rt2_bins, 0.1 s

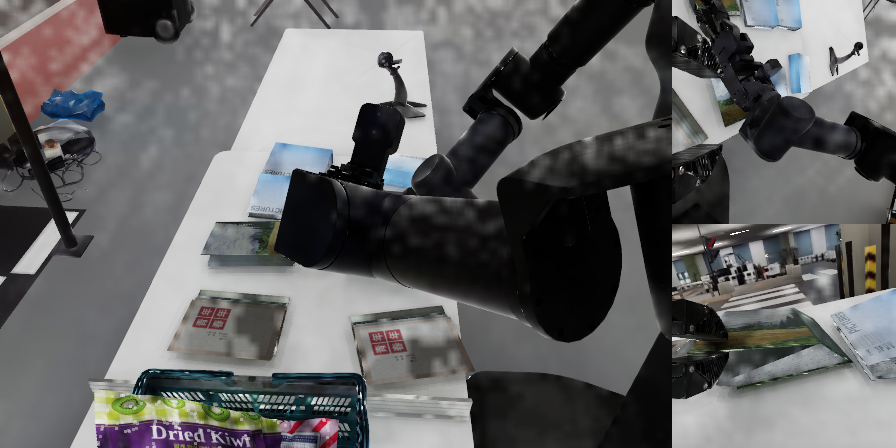R 562 -179 58, 89 -10 -45, -42 22 -88, 10. L 377 3 278, -33 -73 -60, -91 42 0, 69. Camera 443 616 764, 2 -78 -63, -100 -3 0

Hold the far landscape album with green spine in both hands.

0 127 129 131 128 129 129 255 128 128 128 128 128 128 80
